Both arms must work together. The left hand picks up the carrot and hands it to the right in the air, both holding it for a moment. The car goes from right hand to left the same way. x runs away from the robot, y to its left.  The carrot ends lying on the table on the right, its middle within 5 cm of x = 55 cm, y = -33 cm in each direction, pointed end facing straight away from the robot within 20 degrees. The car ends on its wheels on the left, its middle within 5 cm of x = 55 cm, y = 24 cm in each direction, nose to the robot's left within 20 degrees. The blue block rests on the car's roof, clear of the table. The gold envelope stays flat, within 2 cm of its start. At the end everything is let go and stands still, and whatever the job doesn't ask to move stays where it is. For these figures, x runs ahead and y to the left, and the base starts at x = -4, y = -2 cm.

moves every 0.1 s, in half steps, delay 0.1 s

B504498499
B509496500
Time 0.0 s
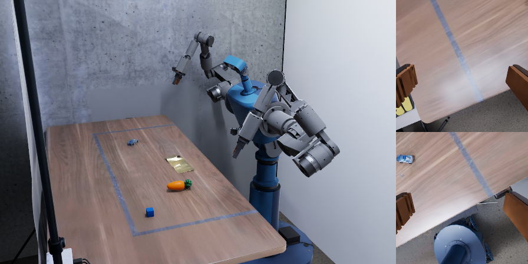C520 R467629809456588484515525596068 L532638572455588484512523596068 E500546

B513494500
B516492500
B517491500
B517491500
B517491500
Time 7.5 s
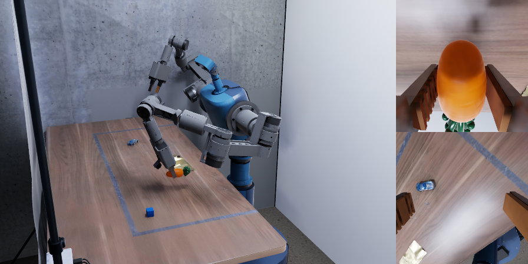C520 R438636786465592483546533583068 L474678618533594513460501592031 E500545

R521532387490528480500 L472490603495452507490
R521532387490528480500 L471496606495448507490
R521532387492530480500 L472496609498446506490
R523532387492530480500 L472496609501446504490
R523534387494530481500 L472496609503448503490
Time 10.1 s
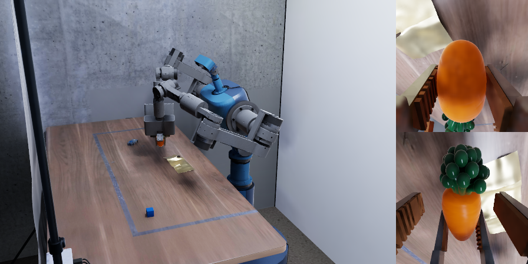C520 R455669696502598480600500507053 L456674688497593536400500492031 E500545

R502528494
R501518496500500500460
R501508498500502500460
R501504498500500500466
R498502499500500500468
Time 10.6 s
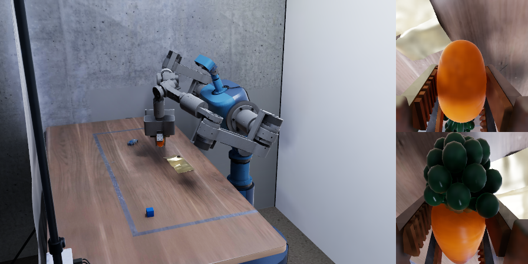C520 R455675694501598479600501507033 L456674687497593536400500493031 E500545

R500500500500500500468
R500500500500500500468
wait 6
L500500500500500500539
L500498500500500500539
L501492496500500500524
L501488492
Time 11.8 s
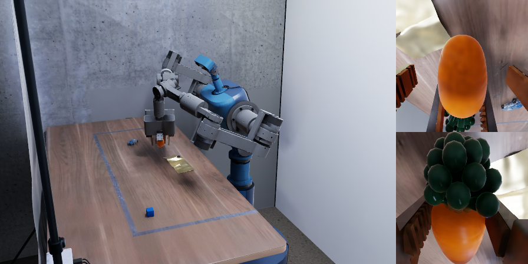C520 R455675694501598479600501507033 L456673688497593536400500492068 E500545

R497500508501506498490 L500466483
R493500514501510498490 L502444477
R482500545503528499490 L501444479
R473502571505548498490 L500454481
R460502594507560498490 L497478490500508500500
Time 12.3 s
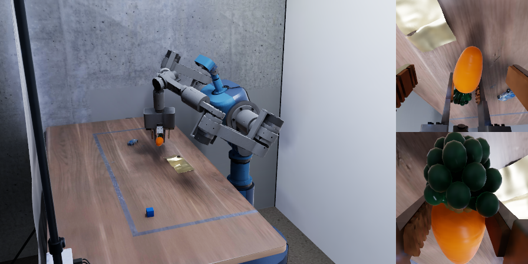C520 R453676701499598481599499490033 L456663683497593536400500493068 E500545

R455500607506568500490 L496498499500516500500
R454500611504572501490 L493510502501524498500
R454502615502572501490 L490516505503532499500
R456500612499572502490 L492512505502524501500
R454500611501572504490 L497508503500516500500
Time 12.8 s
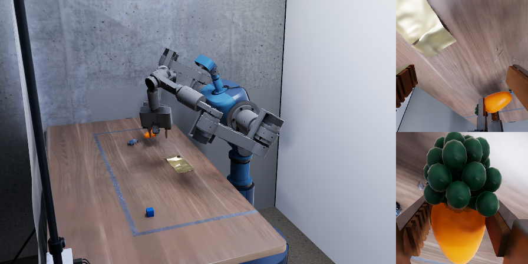C520 R442676730489599489572500430033 L454663683504593537401499513068 E500545

R455502607498568506490 L497504501500508500500
R459502602496564505490
R471502575497546503490
R480504550499530504490
R492522523499514502490
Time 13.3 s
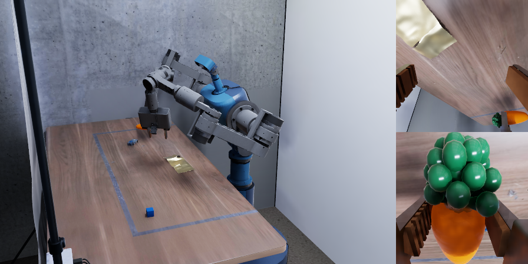C520 R432677755480598496524501403033 L454663683506592537402499518068 E500545

R498538506
R499550502
R500554500
R502544501
R502532501
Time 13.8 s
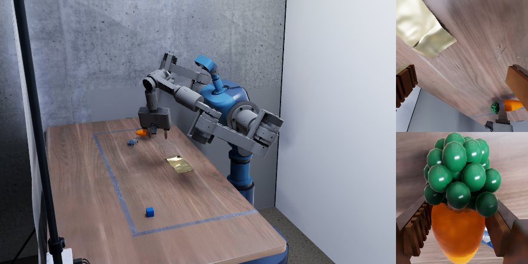C520 R431688757480598497520501402033 L454663683506592537402499518068 E500545

R500518500
R500506500
R500502500500502500519
R500500500500502500519
R500500500500500500511
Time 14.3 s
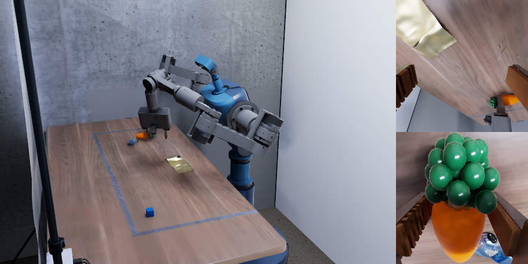C520 R431691757480598497519501402046 L454663683506592537402499518068 E500545

R502500501
R502500501
R500500500
hold
R502488501
R506476502
R509450503
R514428503
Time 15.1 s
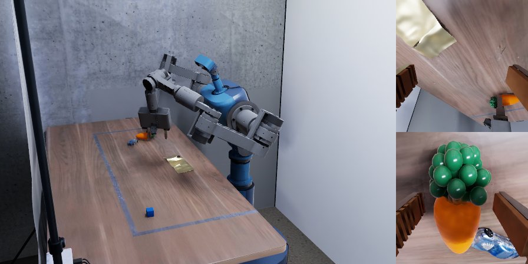C520 R432687757480598496519500402052 L454663683506592537402499518068 E500545

R513434500500498500500
R508448501
R494474494497480501516
R481498487496464501516
R467512480494448500500
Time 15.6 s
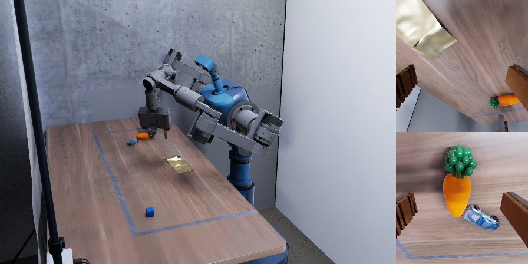C520 R433675756480598494531500405066 L454663683506593537402499518068 E500545

R456516474490432503500
R454518473489430507500
R453518472488428509500
R454518473488432510500
R459518477489440513500
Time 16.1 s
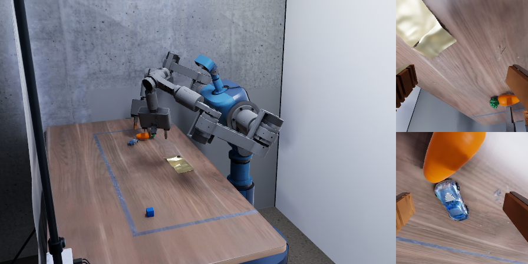C520 R422679748486595473584497446068 L454663683506593537402499518068 E500545

R474512482492460510500
R484506490496478505500
R492504497497490501500
hold
hold
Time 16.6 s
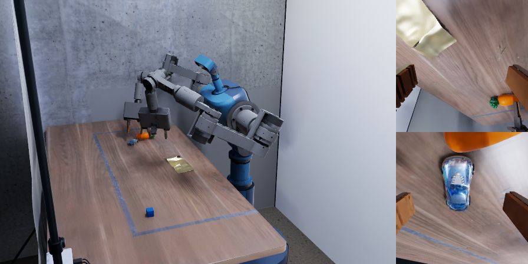C520 R416681745489593465595500470068 L454663683506592537402499518068 E500545

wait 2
R500508500
R497516501499502502500
R497530497499504502484
R496542494500504500484
R494538492500502500495
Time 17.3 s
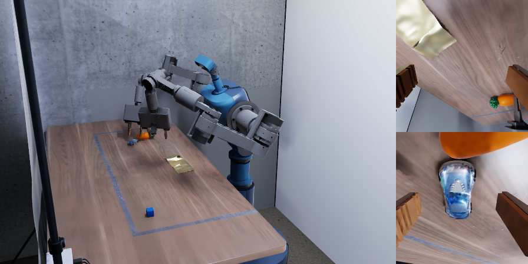C520 R415686745488593465595500468055 L454663683506592537402499518068 E500545

R497530490
R498518493500500500460
R499510497500500500460
R500504500500500500469
R500500500500500500469
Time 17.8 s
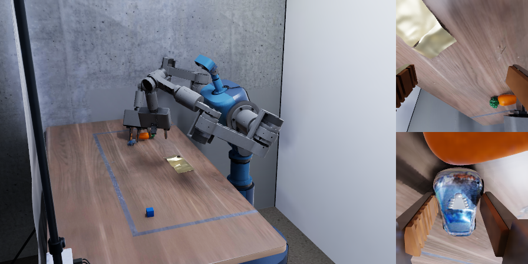C520 R415691743487592464595501468032 L454663683506593537402499518068 E500545

R500500500500500500469
hold
R500498500
R500496500
R500474500
R500452500
R500440500
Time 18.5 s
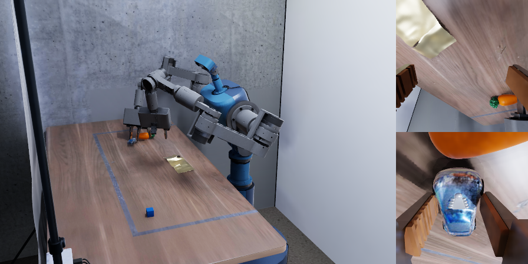C520 R415688743488593464595500468032 L454663683506593537402499518068 E500545

R499434497
R509456486
R519478475500498500490
R540488453500494500490
R558494433500492500490
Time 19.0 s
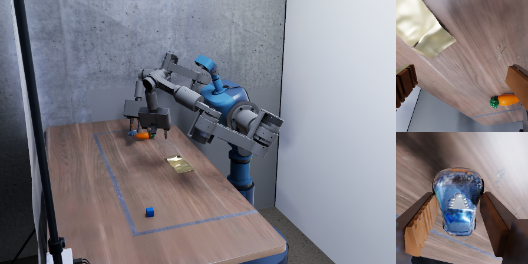C520 R418677739488593465595500469032 L454663683506593537402499518068 E500545

R566496422502492501490
R571496415502492501490
R573496414500492500490
R575496414500492500490
R576496412500490500490
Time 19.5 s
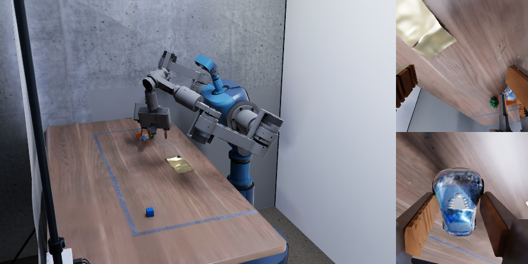C520 R436676718490593465597500474032 L454663683506593537402499518068 E500545

R574496412500490500490
R569498420500492500490
R564498427500492500490
R545498450
R527498471
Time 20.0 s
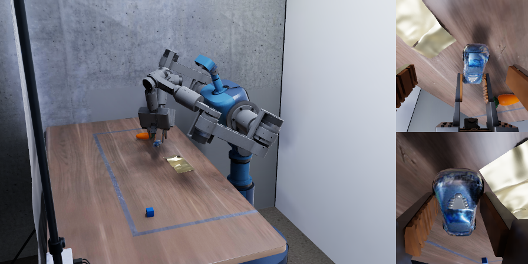C520 R453675697493593464598500481032 L454663683506592537402499518068 E500545

R512500485
R503500497
hold
hold
L501510503501500498484
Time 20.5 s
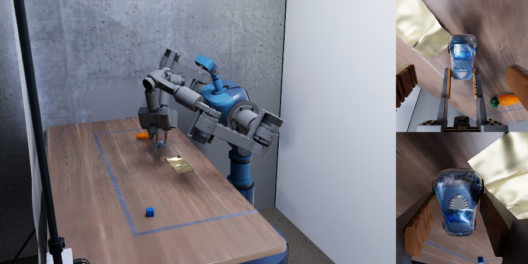C520 R456674695493593464598500482032 L454663683506592537402499518068 E500545

L502518507501500498484
L502534513498502499494
L502548520
L502542518
L504532514
